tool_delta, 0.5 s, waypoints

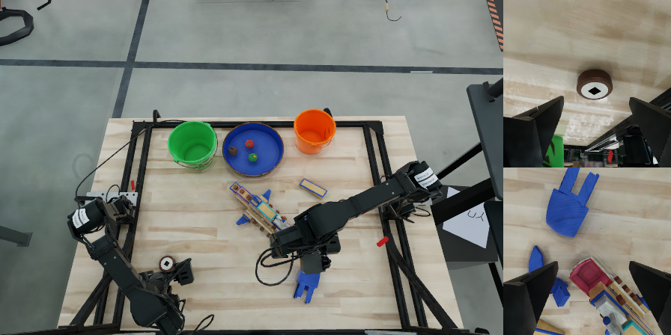R 124 884 150, -9 99 -12, -99 -10 -9, 79. L -285 964 110, -13 87 47, -97 0 -25, 71. Camera 1021, -1 90 43, 100 2 0

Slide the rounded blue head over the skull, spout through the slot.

R554460506500514557501 L500500500500500500501
